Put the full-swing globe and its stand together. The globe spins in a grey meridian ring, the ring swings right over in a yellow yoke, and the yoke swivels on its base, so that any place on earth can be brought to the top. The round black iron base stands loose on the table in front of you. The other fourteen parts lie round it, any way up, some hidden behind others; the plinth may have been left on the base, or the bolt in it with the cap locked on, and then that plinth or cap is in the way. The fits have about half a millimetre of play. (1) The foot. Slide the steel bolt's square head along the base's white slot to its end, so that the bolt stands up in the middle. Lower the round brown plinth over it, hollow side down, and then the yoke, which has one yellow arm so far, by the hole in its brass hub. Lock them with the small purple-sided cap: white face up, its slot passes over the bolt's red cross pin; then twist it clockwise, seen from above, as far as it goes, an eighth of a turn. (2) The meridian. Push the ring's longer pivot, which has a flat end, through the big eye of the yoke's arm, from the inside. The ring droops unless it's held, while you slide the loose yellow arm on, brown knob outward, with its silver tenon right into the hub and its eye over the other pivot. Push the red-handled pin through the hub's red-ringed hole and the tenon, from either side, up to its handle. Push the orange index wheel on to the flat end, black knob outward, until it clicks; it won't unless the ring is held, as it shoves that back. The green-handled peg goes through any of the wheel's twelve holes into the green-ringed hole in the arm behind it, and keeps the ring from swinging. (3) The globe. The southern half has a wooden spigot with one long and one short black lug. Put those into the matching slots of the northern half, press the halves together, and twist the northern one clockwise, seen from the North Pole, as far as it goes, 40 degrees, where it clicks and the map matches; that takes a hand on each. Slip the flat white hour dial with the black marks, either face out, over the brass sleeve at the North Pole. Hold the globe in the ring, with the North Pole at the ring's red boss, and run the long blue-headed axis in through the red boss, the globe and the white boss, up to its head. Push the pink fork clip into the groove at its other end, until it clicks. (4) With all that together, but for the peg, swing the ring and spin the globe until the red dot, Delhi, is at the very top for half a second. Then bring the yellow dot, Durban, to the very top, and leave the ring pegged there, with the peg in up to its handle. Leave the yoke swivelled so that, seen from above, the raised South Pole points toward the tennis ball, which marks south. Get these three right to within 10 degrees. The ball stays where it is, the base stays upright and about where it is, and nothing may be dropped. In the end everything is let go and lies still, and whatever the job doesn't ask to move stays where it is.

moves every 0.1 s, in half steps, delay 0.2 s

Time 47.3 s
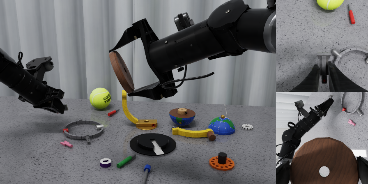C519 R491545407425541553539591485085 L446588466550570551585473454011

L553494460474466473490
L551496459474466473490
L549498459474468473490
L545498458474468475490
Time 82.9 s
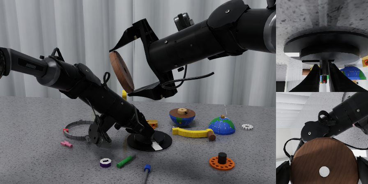C519 R491545407425541553539591485086 L507593442568567530462498592011

L499498504
hold
hold
hold
L498498502
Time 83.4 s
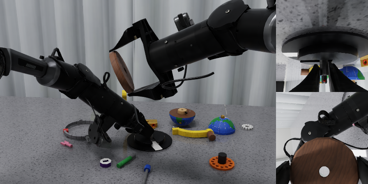C519 R491545407425541553539591485086 L507593443568567530461498592011

L497498506
L497498508
L497498508
L499498504
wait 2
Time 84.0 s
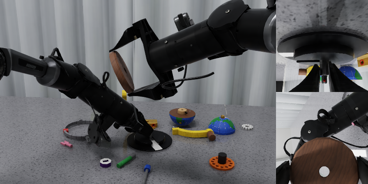C519 R491545407425541553539591485086 L507593444568567531460498592011

hold
hold
hold
hold
hold
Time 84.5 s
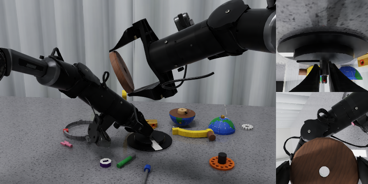C519 R491545407425541553539591485086 L507593444568567530461498592011

L502498500
L504498497502500498490
L504498497502500498520
L504498497502500498520
L504500497502498498514
L505500493
L507500491
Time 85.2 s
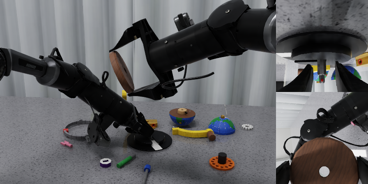C519 R491545407425541553539591485086 L506593445568567531461497592029

L507498491
L492484487
L477472483
L469464482
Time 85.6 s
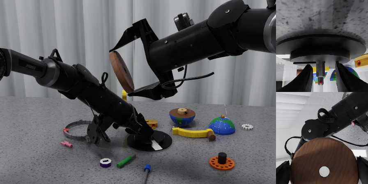C519 R491545407425541553539591485086 L506593445568567532460497592029

L467462482
L466456474511508509540
L465450468523514519540
L461444467532516526540
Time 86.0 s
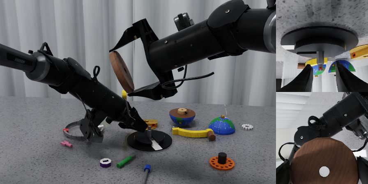C519 R491545407425541553539591485086 L501588443568566533459496591037

L459442467534514528535
L459446469536514529522
L458448475538512529507
L456454488540510529500
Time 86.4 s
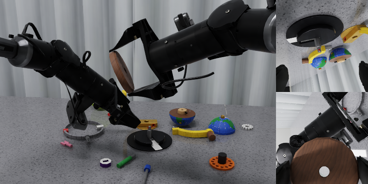C519 R491545407425541553539591485086 L494577439563567540468475591095

L456460500542508528500
R498512514506496487490 L456472520543506530500
R496526531513490474490 L459482536545504530500
R496538543519486463490 L461492552547506532500
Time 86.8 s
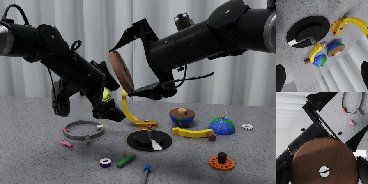C519 R491545408426541553540591485086 L487569435556567549479454586099

R496546545518482457490 L464498559547506532500
R500548544518482455490 L465500565549510534500
R504546544518482455490 L465500567549512536500
R510546545518482457490 L469502567548514538500
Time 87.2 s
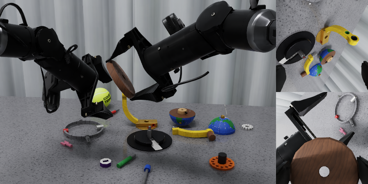C519 R490551414430550551556583496086 L481569439548564560491436576099

R512546547518482457490 L475504566548516538500
R517546550518482455490 L480502561548518538500
R521544552518482455490 L484500557547520536500
R527542553518484455490 L489496552547522536500
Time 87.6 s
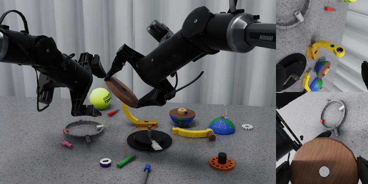C519 R491561421437561548573567510086 L476570447542559569508422562099

R531542552518484455490 L491494550548524538500
R535540552518484455490 L494492547548524538500
R538540553516484455490 L494492545548524538500
R542538553516484455490 L496490541546524538500
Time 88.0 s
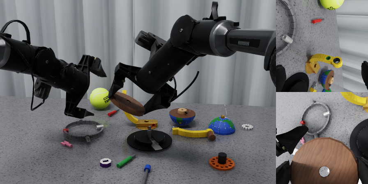C519 R494570430448572546585547523086 L473572453540553575527415545099

R544538555516484453490 L495490539546524540500
R548538552516484455490 L497488537548524540500
R549540550514486456490 L497486537548524540500
R544528538511490466490 L499486535548524540500
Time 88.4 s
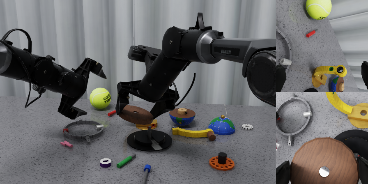C519 R499580438460580545590525535086 L470573457539547579547416527099

R536516529511494474490 L498484533548522538500
R529506520509496481490 L500482530547522536500
R527504519510496484490 L502482526548522538500
R522492515511498490490 L507480521548524538500
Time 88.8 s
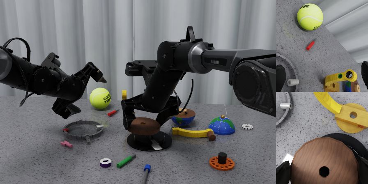C519 R503589443470585544590510542086 L468575461539541582565424507099

R518486512509500493490 L511480519548526538500
R519486509507500495490 L518482514545530536500
R519486507507502495490 L523484509545532536500
R519486507507502495490 L529486502545536534500
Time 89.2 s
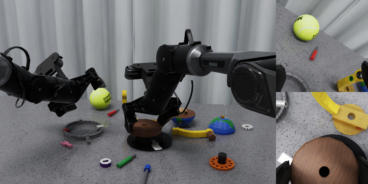C519 R504590444472585545590507544085 L466576464541535584578438488099

R519486507505502495490 L532488496545538532500
R517486504505502495490 L537490489543540530500
R512488502 L540492482540540529500
R508488501 L543496476540542527500
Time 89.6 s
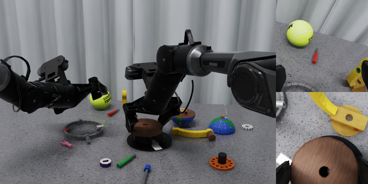C519 R505590445473585546590504544085 L467578464548529583584457467099

R502488500 L545500472538544525500
R498488500 L546504465538546523500
R496488499 L547506459535546521500
R498492498 L548510451533548520500
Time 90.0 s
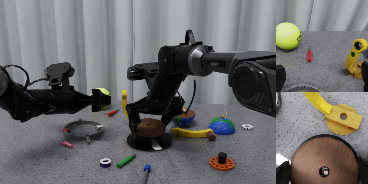C519 R507590445475585546590502544085 L470581462558526577581478446099

R496494501 L547512445531550518500
L542512442528548514500
L539512444523544509500
L533510449521540505500
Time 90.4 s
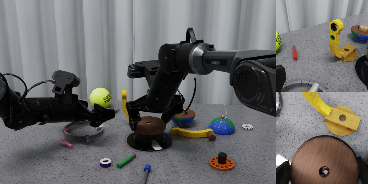C519 R507589445475585547590503543085 L474585456571525566569497427099

L527502464514528500500
L524500466512524498500
L520500469510522497500
L520500467508522497500
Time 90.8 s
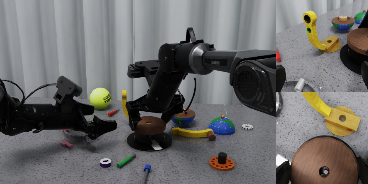C519 R507589445475584547590503543085 L476587451579525556556507418099

L520500469508520497500
L518500469507520495500
R502504498 L518500469507520495500
L518502469505520495500
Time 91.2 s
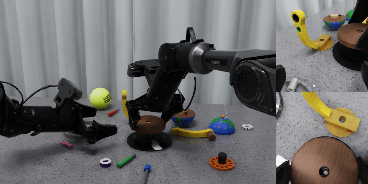C519 R506589446475584548590503543085 L477588448582525551550511414099

L517498475503516495500
L515496480503512494500
L512494484501510492500
L512492486501510492500
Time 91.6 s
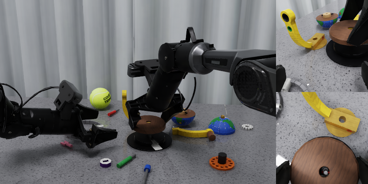C519 R506589446475584548590503543085 L478590445584526547546513412099

L512492486501508492500
L512492486501508492500
L511494490501506492500
L507496493501504494500
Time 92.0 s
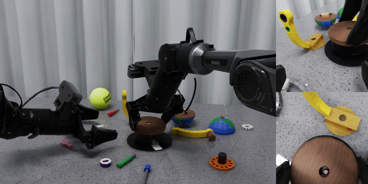C519 R507589445475585547590503543085 L478589445585525546544513411099

L503500495
hold
hold
hold
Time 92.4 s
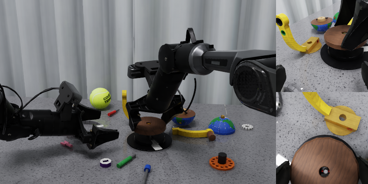C519 R507589445475585547590503543085 L480589444587522544542512410099

hold
R502502502498500500490
R504506501
R504506499
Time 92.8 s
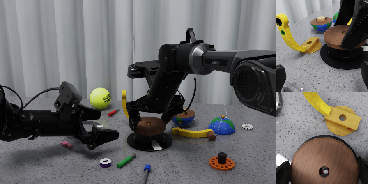C519 R507589445475585547590503543085 L480589444587522544542513410099

R504506499
R504506501
R502502502
hold
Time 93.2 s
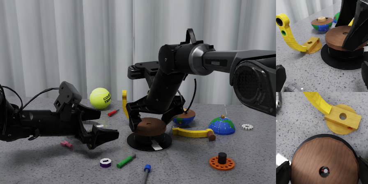C519 R507590445475585547590502543085 L480589444587522545543513410099

R502502502
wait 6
R500502502
R500504502
hold
hold
R500506500
R500510500
R500512500
R500512500
R500514500
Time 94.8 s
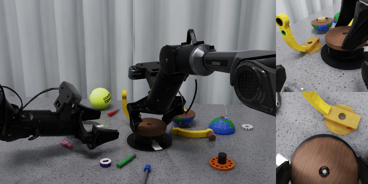C519 R507590445475585547590503543085 L480589444587522545543512410099

R500514500
R500512500
R500508500
R500506500
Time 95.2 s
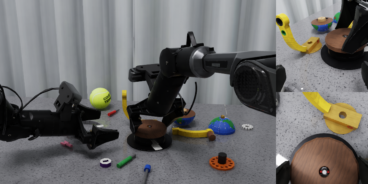C519 R507592445475585547590503543085 L480589444587522545543512410099

R500504500
hold
hold
hold
hold
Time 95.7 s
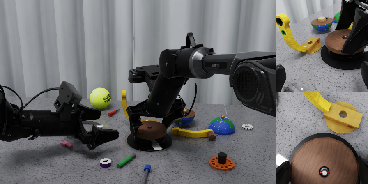C519 R507592445475585547590503543085 L480589444587522545543512410099

hold
R500504500
R500508500
R500510500498500500490
R498512500
R500508500
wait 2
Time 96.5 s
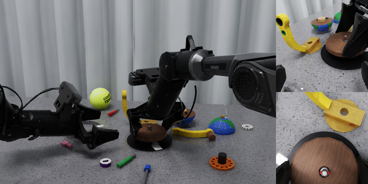C519 R507594445475585546590503543085 L480589444587522545543512410099

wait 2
R500502500
R500508500498500500490
R500510500
R500514500
R500514500496500501490
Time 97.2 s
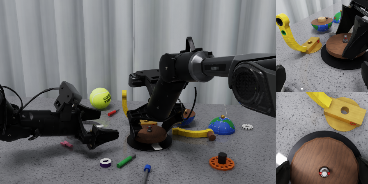C519 R507595445475585546590504543085 L480589444587522545543512410099

R500514500
R500510500
hold
hold
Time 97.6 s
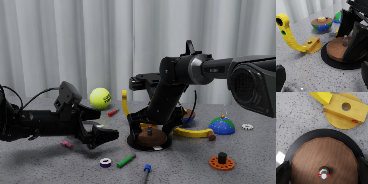C519 R507597445475586544590504543085 L480589444587522545543512410099

hold
R501502494
R504502487
R506502483
R507502477
R508502473
R510502470
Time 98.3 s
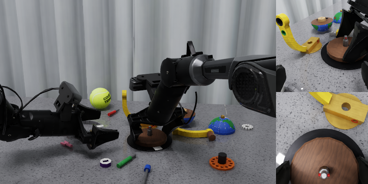C519 R507597445474585546590504543085 L480589444587522545543512410099

R509502475
R507502475
R507502475
R505502477
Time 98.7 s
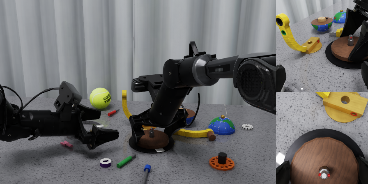C519 R508597442474585546590504543085 L480589444587522545543512410099

R503502481
R502502486
R502502488
R502502488
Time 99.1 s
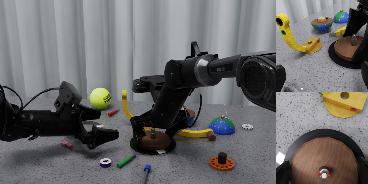C519 R509597441474585546590504543085 L480589444587522545543512410099

R502502486
R500502488
R499500492
R499500494
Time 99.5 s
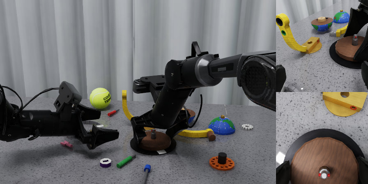C519 R509597440474585545590504543085 L480589444587522545543512410099

R499500494
R499500496
hold
hold
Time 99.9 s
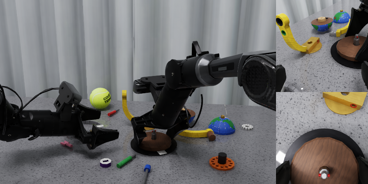C519 R510597440475586545590504543085 L480589444587522545543512410099

hold
R500498500
R500494502
R500494502502500500514
R500494502502500500512
R499494504502500500509
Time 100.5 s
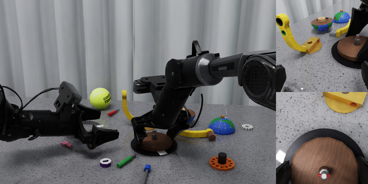C519 R510597439475586544590505543086 L480589444587522545543512410099

R499492506
R499490508
R497490510506500501500
R502474502
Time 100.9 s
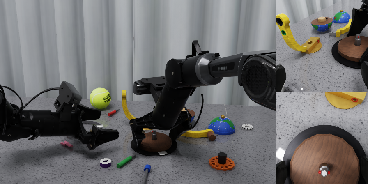C519 R510598438475587542590505543096 L480589444587522545543512410099

R507458491
R510450484
R511456480
R524460470498496498500
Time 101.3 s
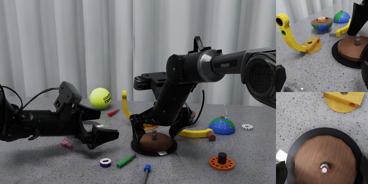C519 R510594438474586544590505543096 L480589444587522545543512410099

R535458463494490497500
R544452456494486499500 L513494508491494509460
R548450451494484501500 L524490515484486518460
R533468463494488501500 L525488517486486516460
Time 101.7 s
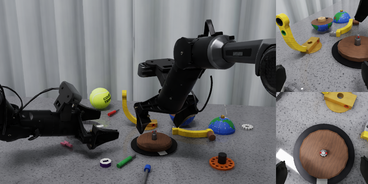C519 R513584433473586544589504546096 L480589444587523545543512411091

R527474462494486501500 L523472519488478516464
R525476458494484501500 L521464521486472518477
R522476457494482503500 L516446526486462518492
R518476457494484503500 L510434529488456514500
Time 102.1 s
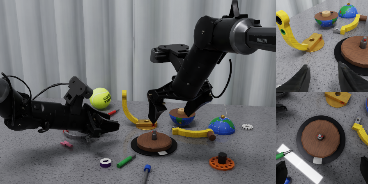C519 R519575427469586541585505553096 L483588446580534549550508414033

R510492472492490503500 L502434526491454509500
R504506485492496503500 L496438527493452507500
R499516494492498503500 L492450529493452505500
R498518498492500503500 L488462532490450503500
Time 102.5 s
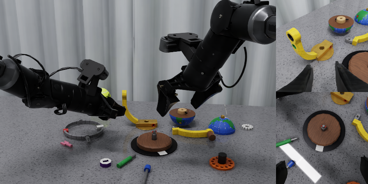C519 R522569421466585539580505559096 L487580449566543562567506426028

R498518498492500503500 L488478532491450505500
R498518498492500503500 L490490532491450505500
R498518500494500501500 L490500532493448507500
R498516500 L488502530497448508500
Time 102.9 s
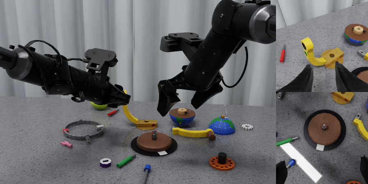C519 R522569421465585538580506560096 L488575452549548573583499444028

R498514502 L483496527501448510500
R498510502 L479488525505448509500
R500506500 L478482527509446509500
L474476530513446508500
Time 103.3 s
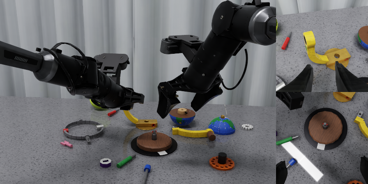C519 R522570421465586537580508560096 L491580454531554578594494467028

L470474530516456510500
L466470531518468512500
L464466531518478514500
L464460531520482515500
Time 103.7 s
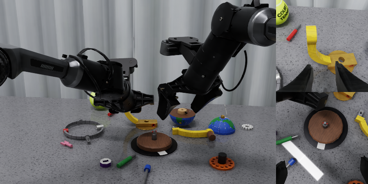C519 R522571421465586536580508559096 L493584456515556582599491488028

L464458533521482517500
L464456533521482517500
L461452528521484517500
L463450521521486517500
